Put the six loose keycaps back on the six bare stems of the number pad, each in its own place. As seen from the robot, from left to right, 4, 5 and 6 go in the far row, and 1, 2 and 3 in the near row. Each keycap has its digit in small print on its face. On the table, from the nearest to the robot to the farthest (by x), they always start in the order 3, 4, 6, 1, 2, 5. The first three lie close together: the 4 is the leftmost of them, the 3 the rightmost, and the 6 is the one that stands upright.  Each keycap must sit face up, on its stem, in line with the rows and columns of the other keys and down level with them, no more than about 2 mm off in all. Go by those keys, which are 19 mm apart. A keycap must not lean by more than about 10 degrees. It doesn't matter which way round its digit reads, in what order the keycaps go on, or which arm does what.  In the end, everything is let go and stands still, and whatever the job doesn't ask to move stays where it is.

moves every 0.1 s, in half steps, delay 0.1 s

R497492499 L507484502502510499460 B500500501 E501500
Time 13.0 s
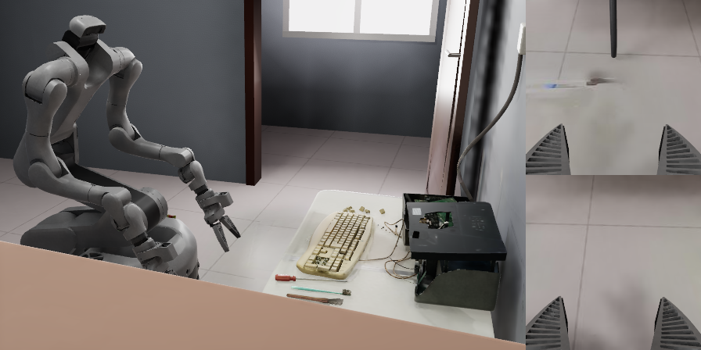C520 R428763657547586482466499406119e321658710 L469764769548586484468500405119e362658820 E500533

R494484496 L512468504506520498460
R489472493499500496500 L526440514511540496460
R483466489 L536422517515556494460
R479456489498500494500 L545416528520566491460
R476446487497500492500 L545418528524570489477
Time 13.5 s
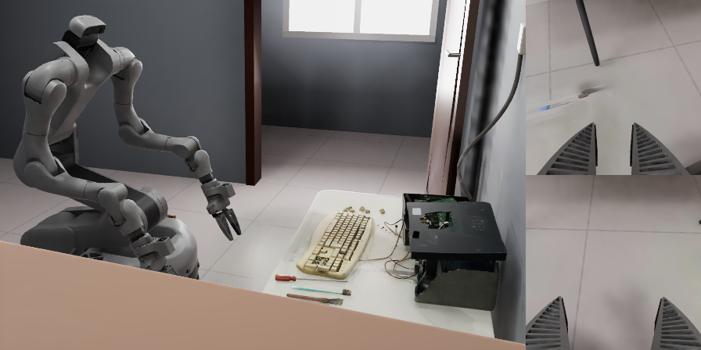C520 R427756655549585481466499406119e317658710 L472752769542587474440506420036e372652833 E500533

R472436487498500490500 L543422531524572489493
R469430486498500488500 L546420528521574488500
R466424483495500487500 L546424526521574488500
R467420485494500485500 L545426524521574488500
R467416485494500483500 L545428524521574488500
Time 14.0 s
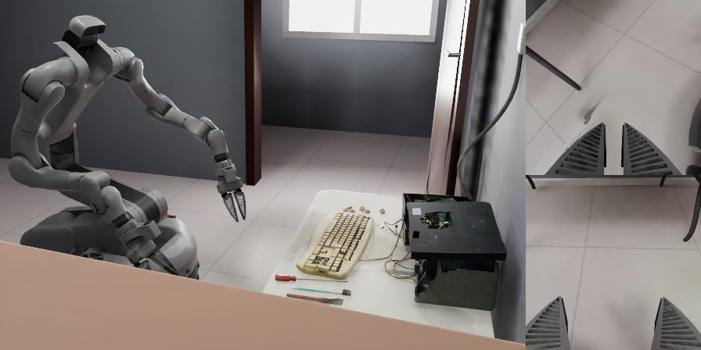C520 R421738651558578478466499406119e304654712 L478735771528590465405520475021e397630854 E500533

R467416485495500481500 L547430523521572488500
R467418485495498481500 L546430519519572489500
R467418485493498481500 L546428515519572487500
R467418486494500483500 L545426513519574487500
R467418486496500482500 L542426510517574489500
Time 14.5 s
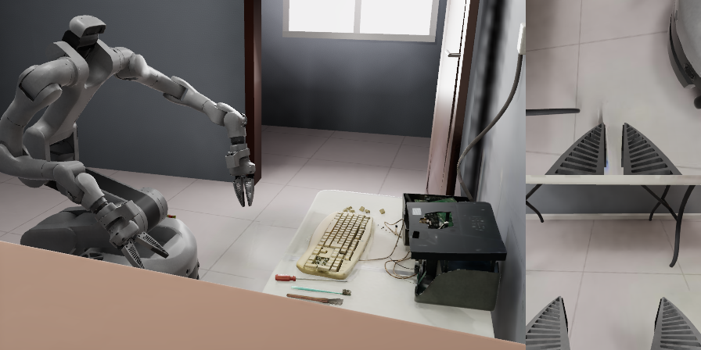C520 R414717645570566474466499406119e288647716 L483721775512594468412525541021e413611855 E500533

R469418486495500481500 L543424507517572489500
R468418484495500481500 L542424504516572490500e564454459
R469422486496500484500 L541424502516574490500e567450452
R470426488495500487500 L555410503515572488500
R475434490495500487500 L552410502515574488500
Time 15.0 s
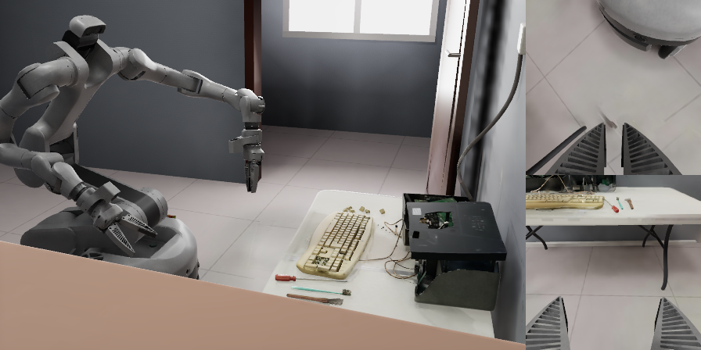C520 R407696640580553471466499406119e277637721 L489707779499598480457517589021e427600846 E500533

R477438489498500488500 L552406502517574487500
R479444489499500492500 L558396500514568486500
R481448490497500492500 L558394496510562488500
R485456493498500494500 L547408495508550493500
R487462494500500494500 L539422496508542493500
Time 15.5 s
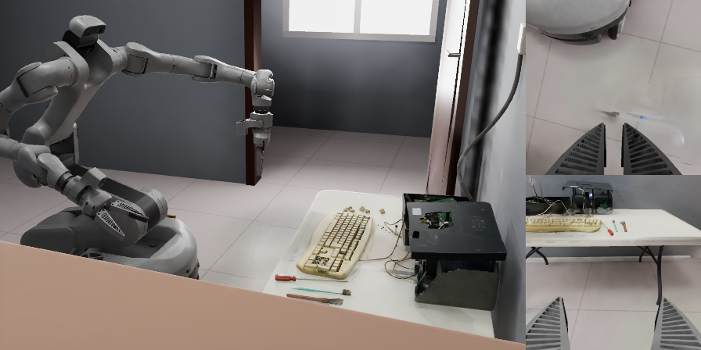C520 R402682637584545469466499406119e272632725 L497690782497600496515504599021e441583831 E500533

R490468495 L532434495504530494500
R490472495 L525446499505520496500
R493480498499500498500 L518460502501510497500e506424464
R494488500 L523456498e501422468
R496490500e486488492 L530452493498500494500
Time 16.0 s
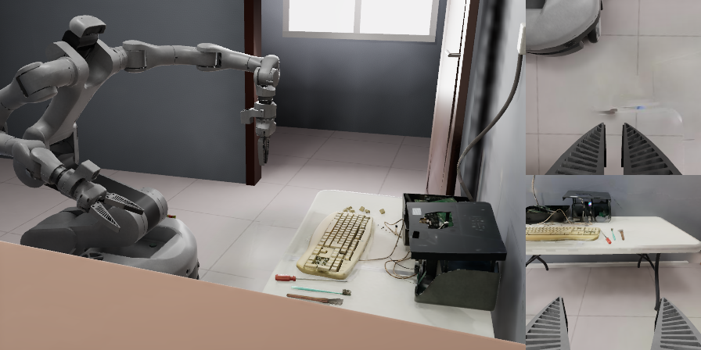C520 R400675636585543469466500406119e271630725 L500680783498600501534500594021e445570820 E500533

R497488499e485490488 L523464492
R497492499 L509484497
R500496500 L506490498
L503496501
L503496501
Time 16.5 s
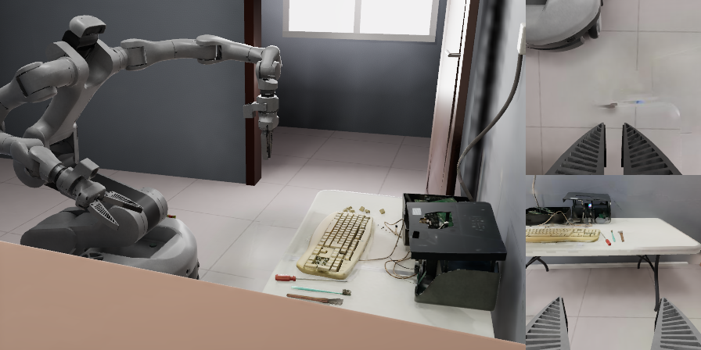C520 R400674636585542469466500406119e269628724 L503675782500600500534500594021e445563817 E500533

hold
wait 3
B504498500
B509496500
B513495500
B517493500
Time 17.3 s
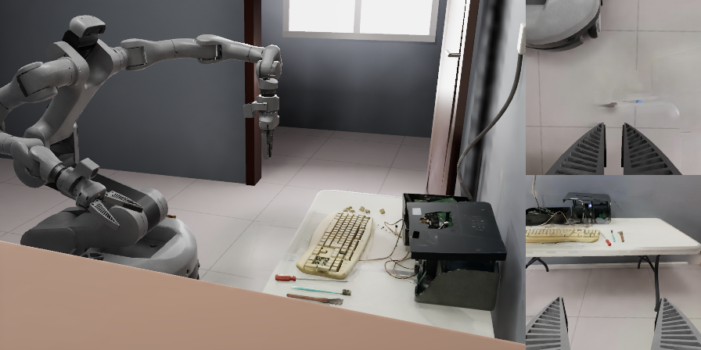C520 R400673635585542469466500406119e270628724 L504674782500600500534500594021e445562816 E500533

B519492500
B520491500
B520490500
B520490500
B520490500
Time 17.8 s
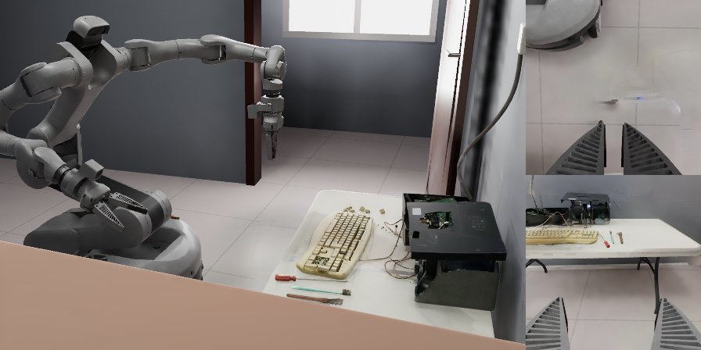C520 R404673632585542469466500406119e274628721 L508674779500600500534500594021e450562813 E500533

B520490500
B520490500
B520490500
B520490500
B520490500
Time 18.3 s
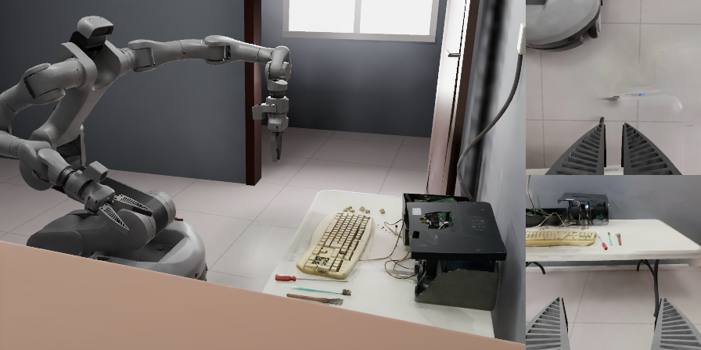C520 R409673628585542469466500406119e278628716 L513674775500600500534500594021e454562809 E500533

B520490500
B520490500
B520490500
B520491500
B520491500
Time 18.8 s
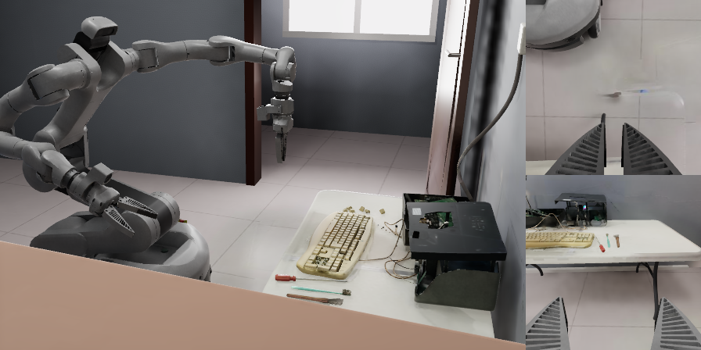C520 R413673623585542469466500406119e283628712 L517674770500600500534500594021e458562805 E500533

B520491500
B519490500
B519490500
B519490500
B520490500
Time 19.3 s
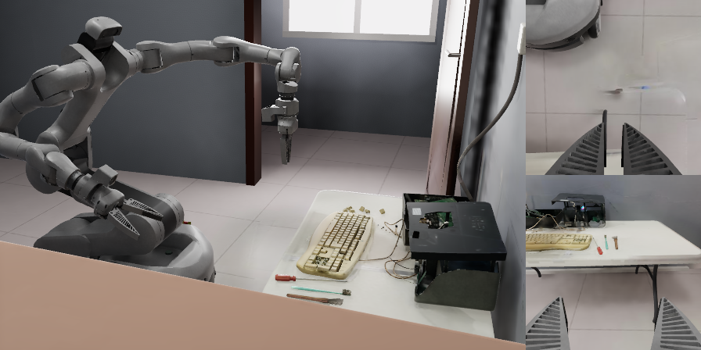C520 R418673620585542469466500406119e287628708 L522674766500600500534500594021e463562801 E500533

B520490500
B520490500
B520490500
B520490500
B520490500
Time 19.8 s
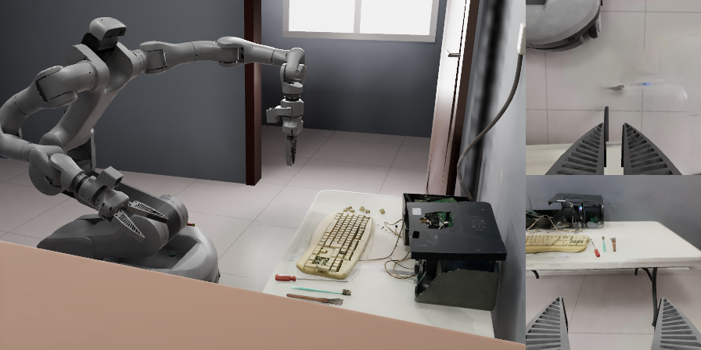C520 R422673615585542469466500406119e292628704 L526674762500600500534500594021e467562796 E500533

B520491500
B520491500
B520491500
B520490500
B520490500
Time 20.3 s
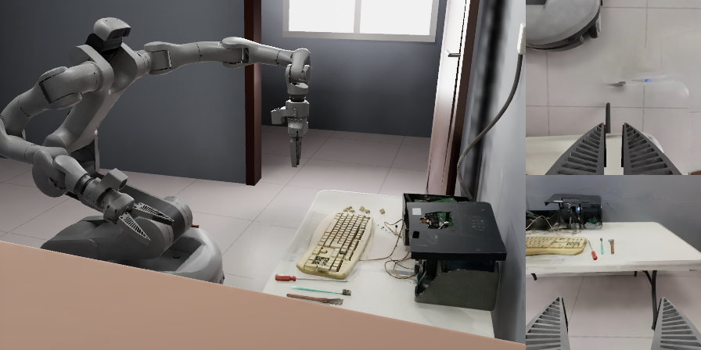C520 R427673611585542469466500406119e296628700 L531674758500600500534500594021e472562792 E500533

B520490500
B520490500
B520490500
B520490500
B520490500
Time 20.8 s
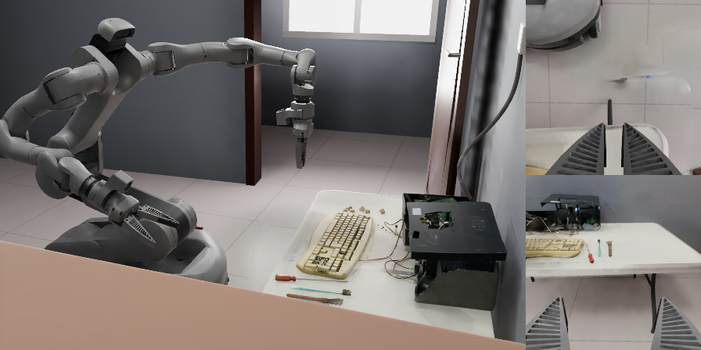C520 R431673607585542469466500406119e301628696 L535674754500600500534500594021e476562788 E500533

B520490500
B520490500
B520490500
B520490500
B520491500
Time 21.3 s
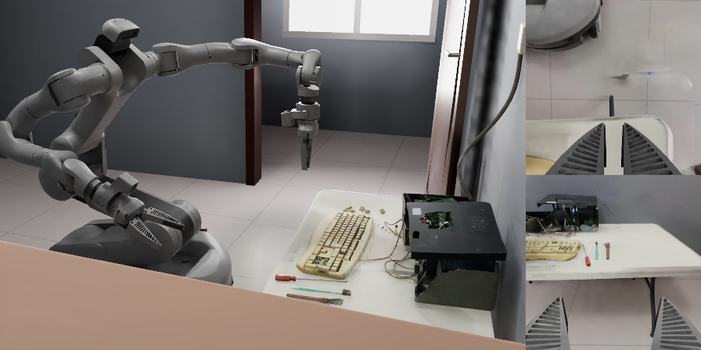C520 R436673603585542469466500406119e305628692 L540674750500600500534500594021e481562784 E500533

B519491500
B519491500
B519490500
B520490500
B520490500
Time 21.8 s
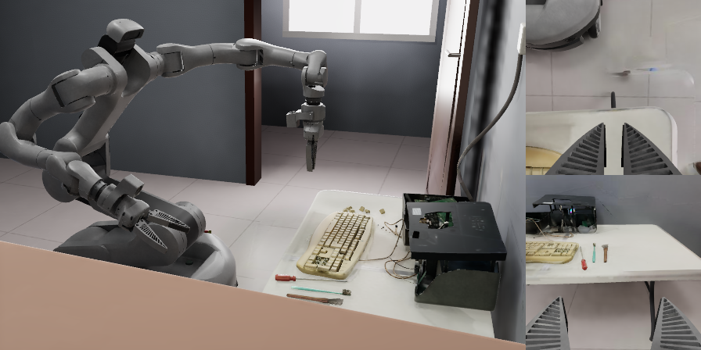C520 R440673599585542469466500406119e310628688 L544674746500600500534500594021e485562780 E500533

B520490500
B520490500
B520490500
B520490500
B520490500
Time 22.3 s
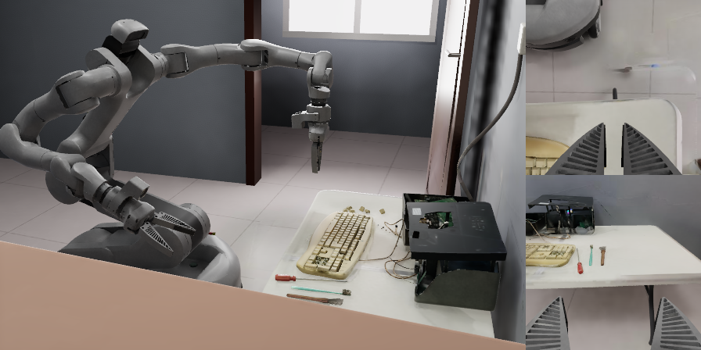C520 R445673595585542469466500406119e314628684 L548674742500600500534500594021e490562776 E500533

B520490500
B520490500
B520491500
B520491500
B520491500
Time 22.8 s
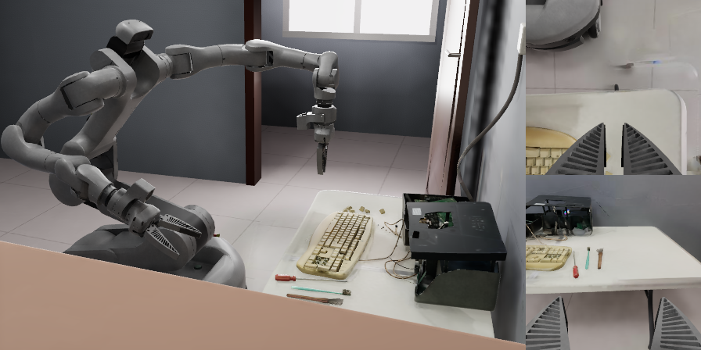C520 R449673591585542469466500406119e319628679 L553674738500600500534500594021e494562772 E500533

B520490500
B520490500
B520490500
B520490500
B520490500
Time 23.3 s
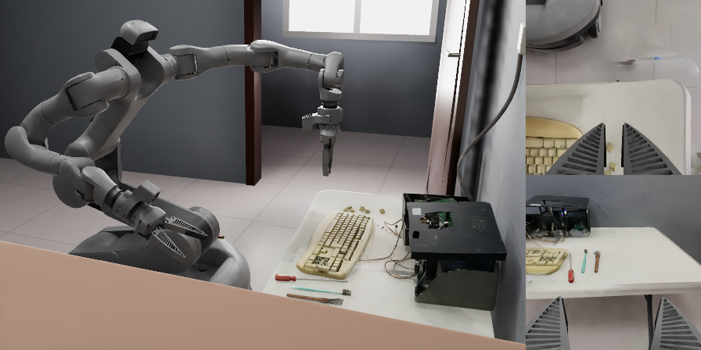C520 R454673587585542469466500406119e323628675 L557674734500600500534500594021e499562768 E500533

B520490500
B520490500
B520490500
B520490500
B519490500
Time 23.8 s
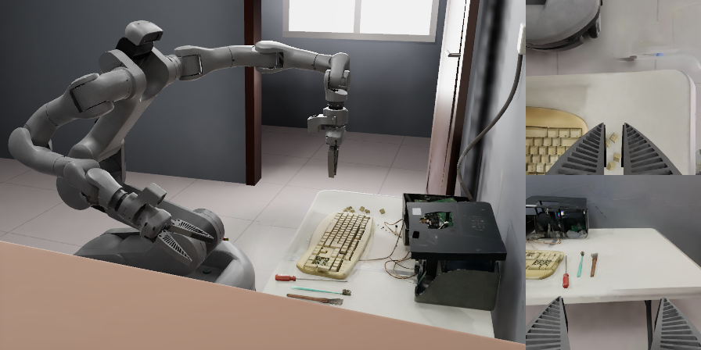C520 R458673582585542469466500406119e328628671 L562674729500600500534500594021e503562764 E500533

B519491500
B519491500
B520491500
B520490500
B520490500
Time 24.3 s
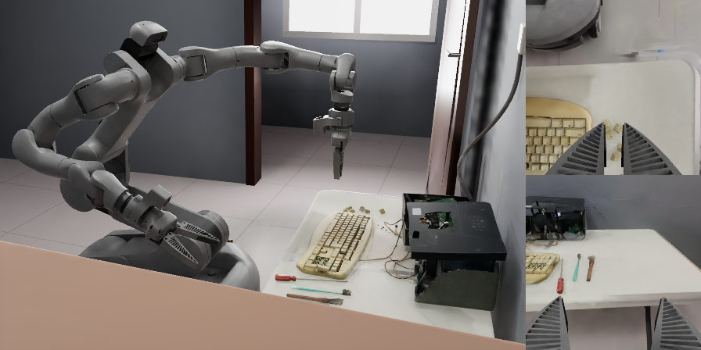C520 R462673578585542469466500406119e332628667 L566674725500600500534500594021e507562760 E500533

B520490500
B520490500
B520490500
B520490500
B520490500
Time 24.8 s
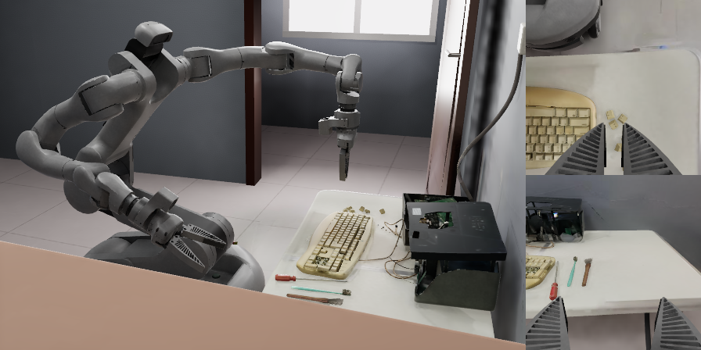C520 R467673574585542469466500406119e336628663 L571674721500600500534500594021e512562755 E500533

B520490500
B520490500
B520490500
B520491500
B520491500
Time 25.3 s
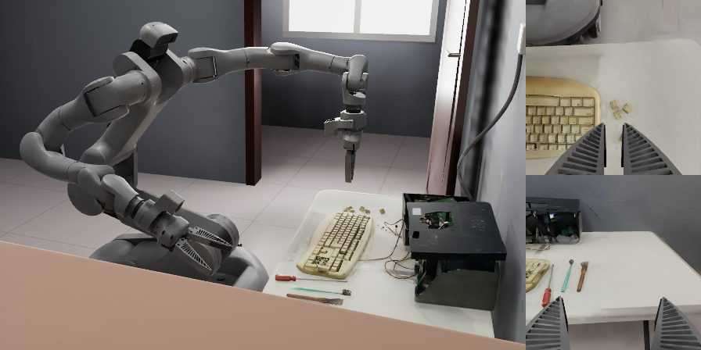C520 R471673570585542469466500406119e341628659 L575674717500600500534500594021e516562751 E500533

B520491500
B520490500
B520490500
B520490500
B520490500
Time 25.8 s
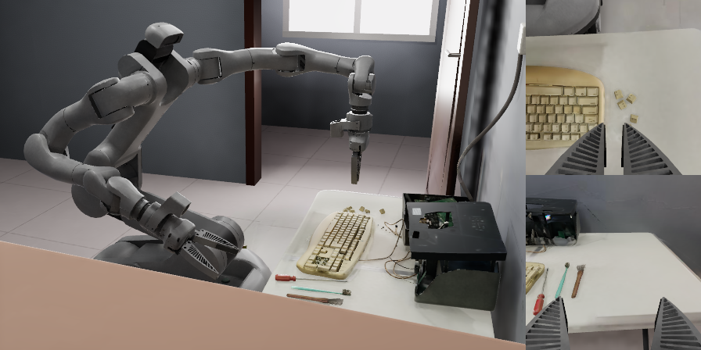C520 R476673566585542469466500406119e345628655 L580674713500600500534500594021e521562747 E500533

B520490500
B520490500
B520490500
B520490500
B519490500
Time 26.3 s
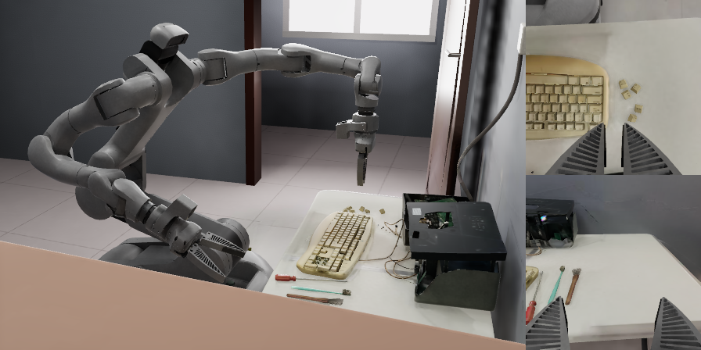C520 R480673562585542469466500406119e350628651 L584674709500600500534500594021e525562743 E500533

B519490500
B519491500
B520491500
B520491500
B520490500
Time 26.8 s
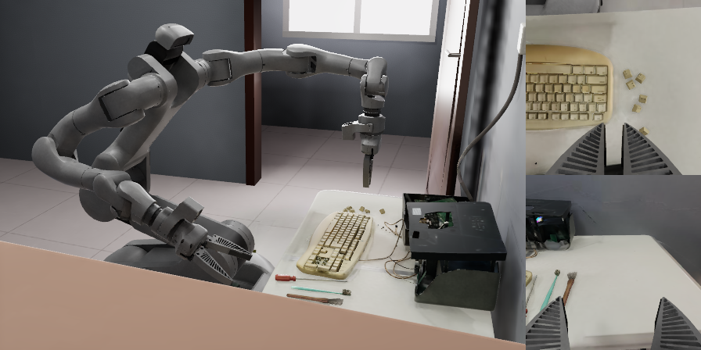C520 R485673558585542469466500406119e354628647 L589674705500600500534500594021e530562739 E500533

B520490500
B520490500
B515492500
B511494500
B506496500
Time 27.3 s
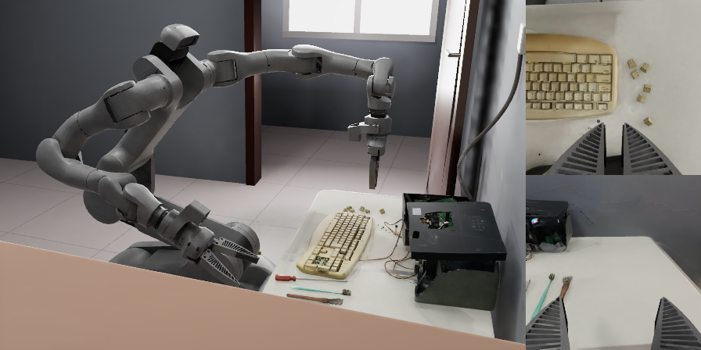C520 R489673554585542469466500406119e358628643 L593674701500600500534500594021e534562735 E500533

hold
hold
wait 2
L497508514500486500500
L494516525500472500500
L498518535499454498500
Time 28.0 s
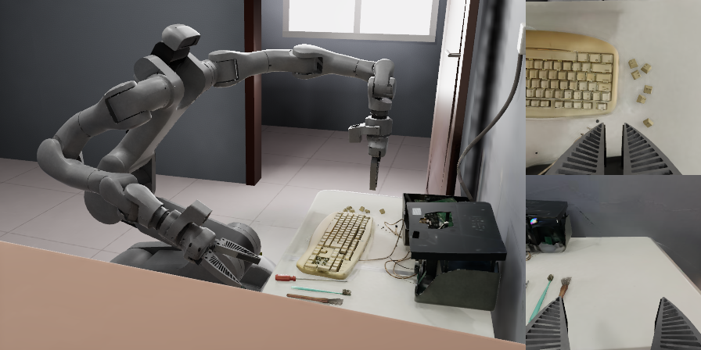C520 R490673553585542469466500406119e359628642 L593676702500600501529500596021e534562737 E500533

L497518537499442498500
L497516537499436498500e477482549
L496516536498436501500e479482542
L507504525497436497500
L500514530499436498500
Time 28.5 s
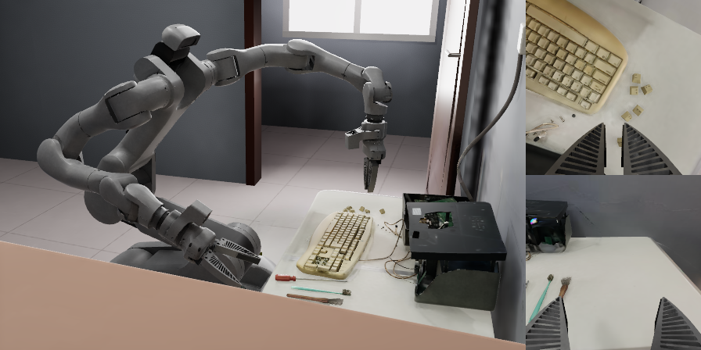C520 R490673553585542469466500406119e359628642 L591681711500600500479500598021e530560748 E500533

L492520531500436500500
L492520531500438500500
L492524531500438500500e485496523
L492528531500436500500e489496517
L501528525499440498500
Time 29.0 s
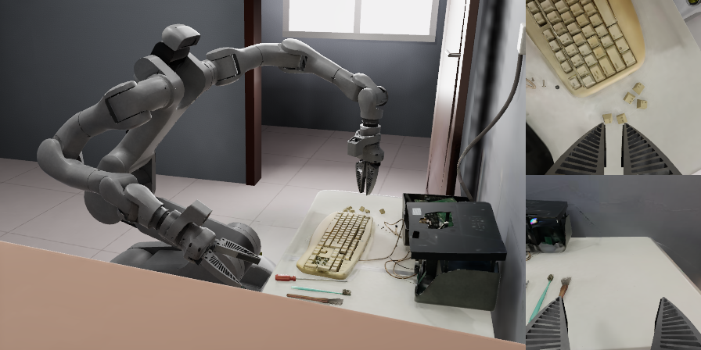C520 R490673553585542469466500406119e359628642 L590687719499600501430499572021e526561756 E500533

L499540526499444498500
L492546520500468500500
L489544510501490502500
L490530502
L494522502
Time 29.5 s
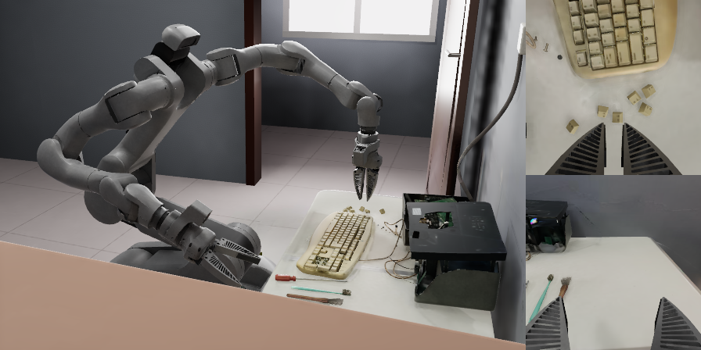C520 R490673553585542469466500406119e359628642 L590695723501600500413501548021e525563757 E500533

L496512500e507496489
L496508500e505492490
L504494494
L502496495
hold
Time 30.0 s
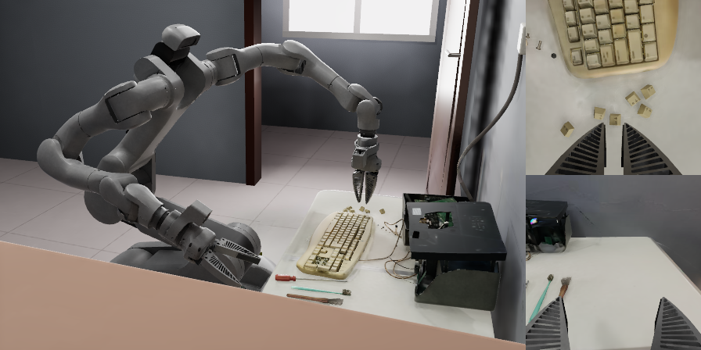C520 R490673553585542469466500406119e359628642 L590697723500600500412500548021e526563756 E500533

hold
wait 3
L497512497500500500479
L496526495500500500479
L493528498501500502495
L494522502
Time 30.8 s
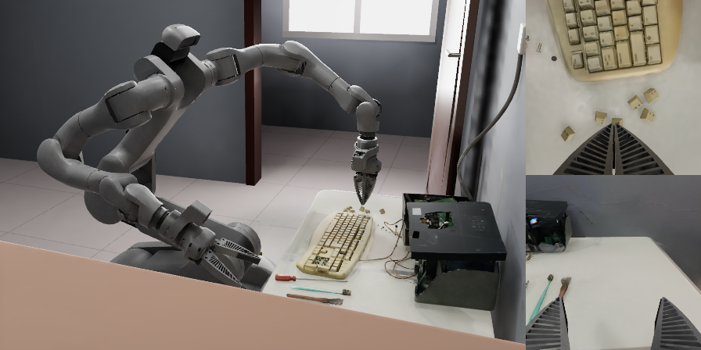C520 R490673553585542469466500406119e359628642 L589699722501600500413501548000e527564755 E500533

L499512503
L498506501
L497504503
L496504508
L497504510
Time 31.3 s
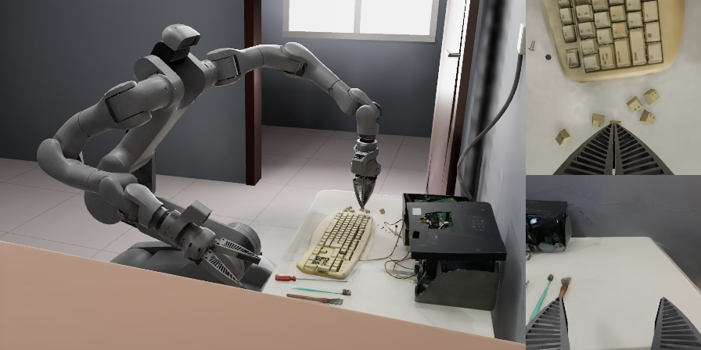C520 R490673553585542469466500406119e359628642 L589702722500600500412500548000e528565754 E500533

L495504510
L497504510
L497504510
L498496507
L500490504
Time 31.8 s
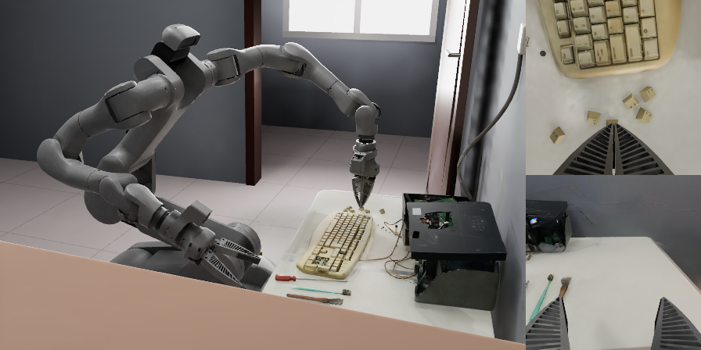C520 R490673553585542469466500406119e359628642 L588702724500600500412500548000e527565755 E500533

L501490504
L501496504e499490498
hold
L503496497
L504496499
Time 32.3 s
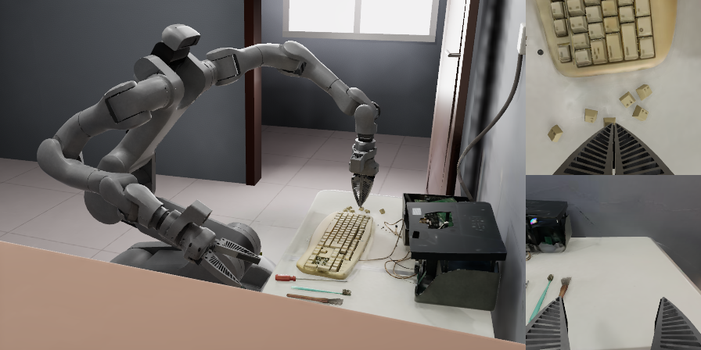C520 R490673553585542469466500406119e359628642 L588701725500600500412499548000e527564755 E500533

hold
hold
L504498500499500498522
L506498500499500498522
L504506500500500500518
L503514501
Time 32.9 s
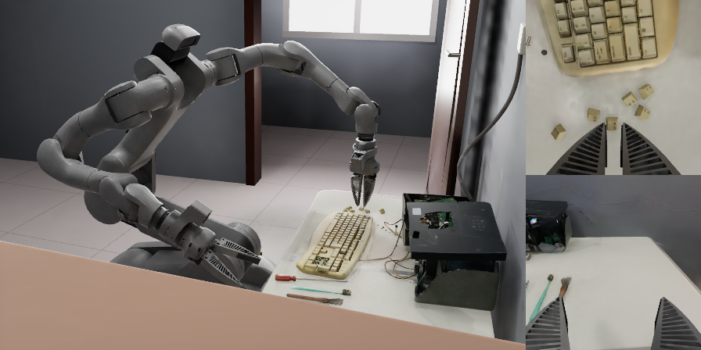C520 R490673553585542469466500406119e359628642 L589701724500600500412500548019e527564755 E500533

L498516501
L497512499
L497508499
L498504501
hold
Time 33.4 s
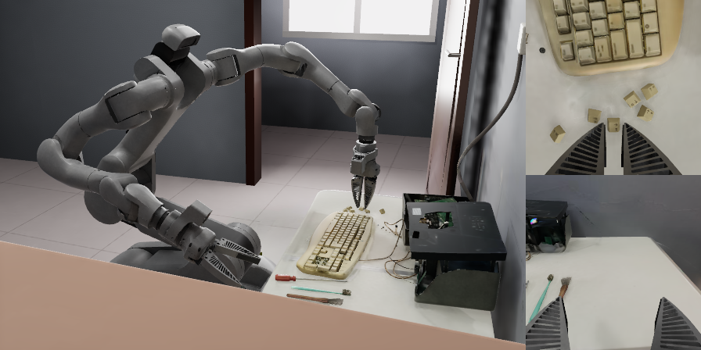C520 R490673553585542469466500406119e359628642 L589703724500600500412500548021e528565754 E500533

hold
hold
hold
hold
hold
L500502500
L501504497
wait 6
L500498500500500500494
L500500500500500500494
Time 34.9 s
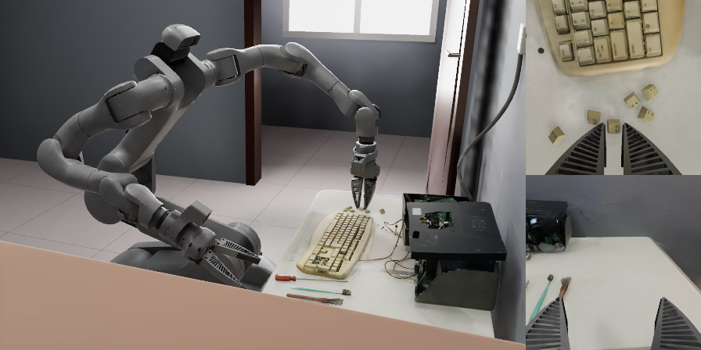C520 R490673553585542469466500406119e359628642 L589704724500600500412500548020e528565754 E500533

L500500500500500500489
L500500500500500500493
L500500500500500500495
L500500500500500500495
L500500500500500500495
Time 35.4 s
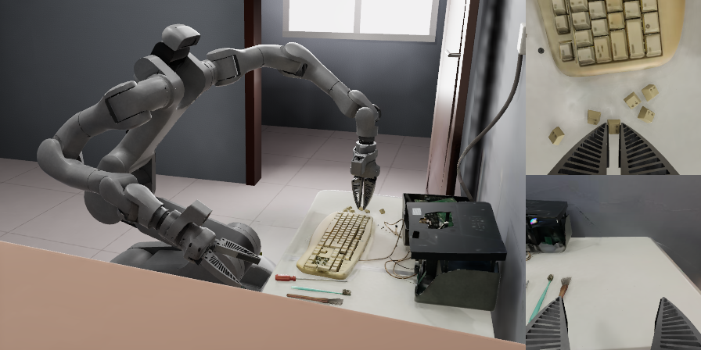C520 R490673553585542469466500406119e359628642 L589704724500600500412500548013e528565754 E500533

L500500500500500500504
hold
L500480500
L500460500
L493432481499506498500
L486418467499512498500
L468432424499528498500
L454452393501540497500
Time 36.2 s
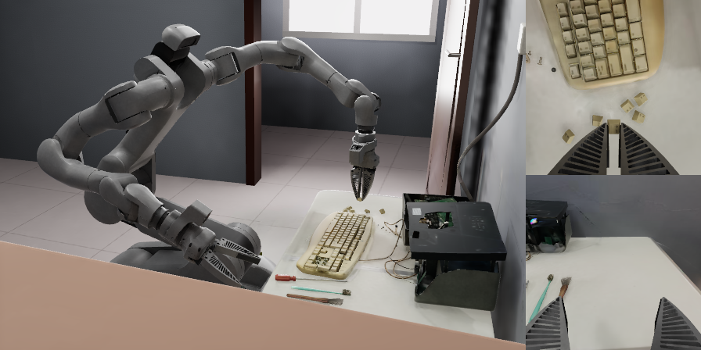C520 R490673553585542469466500406119e359628642 L586692718500600499416500554013e525560756 E500533

L442474372502552499500
L441488368502558499500
L436498368500564500500
L432502367500566500500
L433502369500568500500
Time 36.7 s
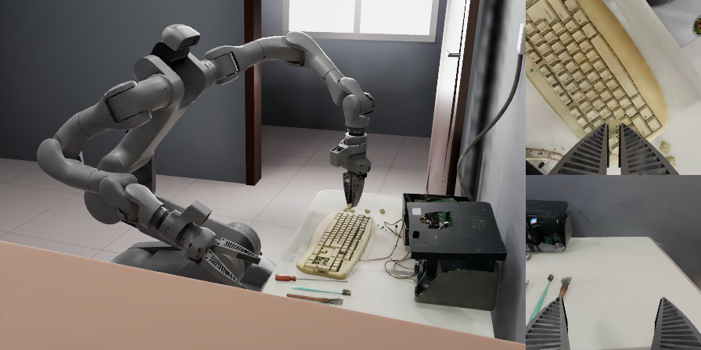C520 R490673553585542469466500406119e359628642 L572686687500600499449501586013e529554745 E500533

L433504369502570499500
L431506370502568499500
L433506369502566499500
L436506372503560501500
L437506376503554501500
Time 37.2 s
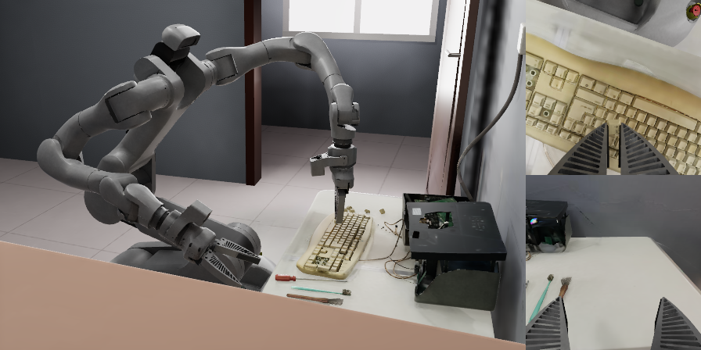C520 R490673553585542469466500406119e359628642 L556686654500600499504501600013e534553722 E500533

L444508393502544499500
L448508406502534499500
L460508421502522499500e482504415
L466508431502516499500e478502423
L475508450502508499500
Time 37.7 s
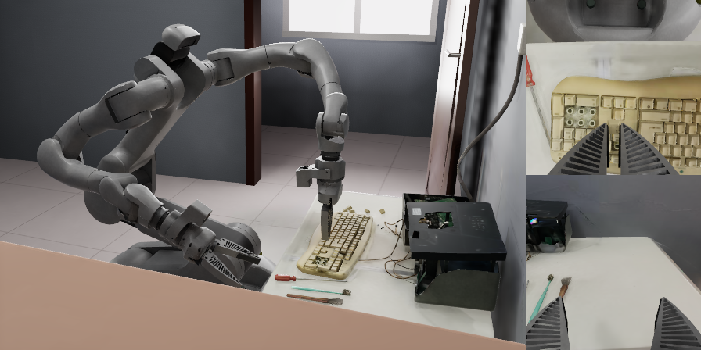C520 R490673553585542469466500406119e359628642 L544687629500600500533500594013e532556699 E500533

L481508460
L489514481
L497514492
L502510499e495494491
L503504501e493490494
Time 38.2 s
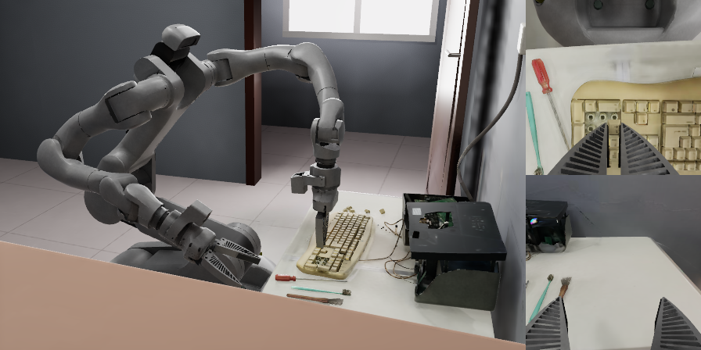C520 R490673553585542469466500406119e359628642 L540690622499600500535500594013e530558691 E500533

L504496500
L504496500
hold
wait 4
L500512500
L500522500
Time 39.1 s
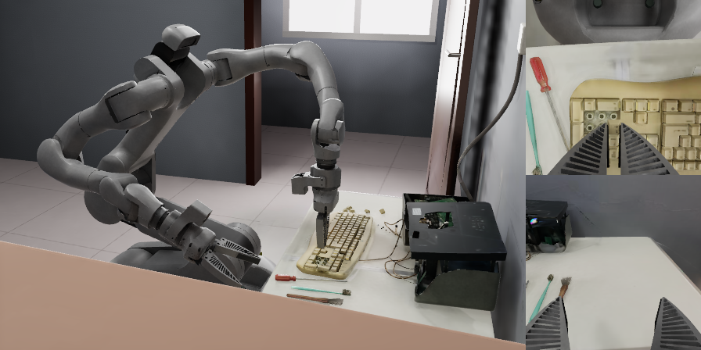C520 R490673553585542469466500406119e359628642 L541690622500600500535500594013e529557690 E500533

L501528502
L503528501
L503524501
L503522501
L504516500
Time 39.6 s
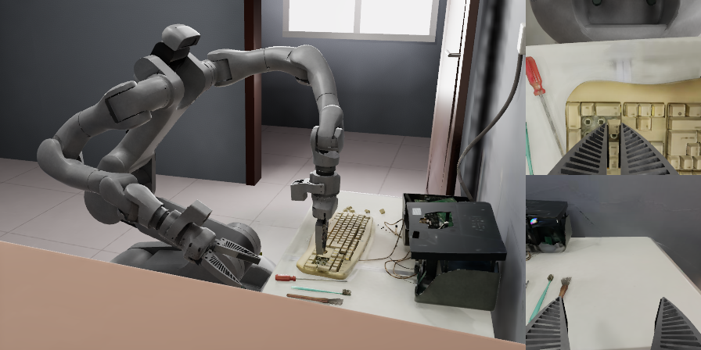C520 R490673553585542469466500406119e359628642 L540695622499600500535500594013e529560689 E500533

L504514500
L503508501
L503506501
L502504499
hold
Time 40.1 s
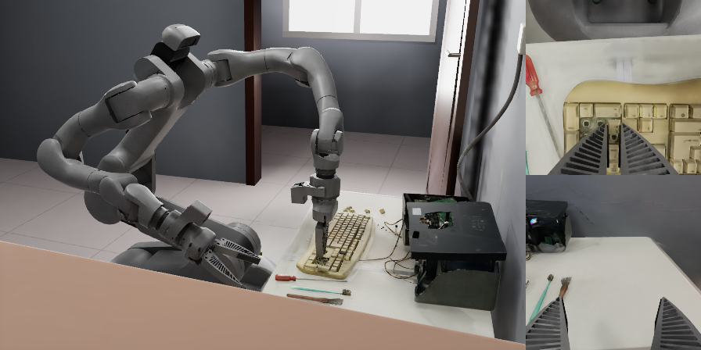C520 R490673553585542469466500406119e359628642 L540697622499600500535500594013e529561688 E500533

hold
L504502500
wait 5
L498502501
L498504501
L498506501
L500508500
L500510500
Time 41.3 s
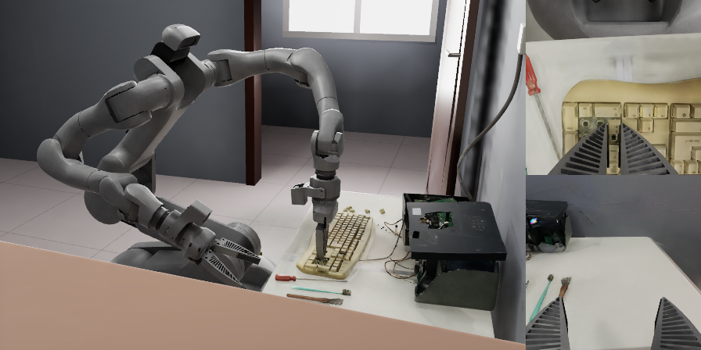C520 R490673553585542469466500406119e359628642 L541698622500600500535500594013e529562688 E500533

L500506500
hold
hold
hold
L500500500500500500514
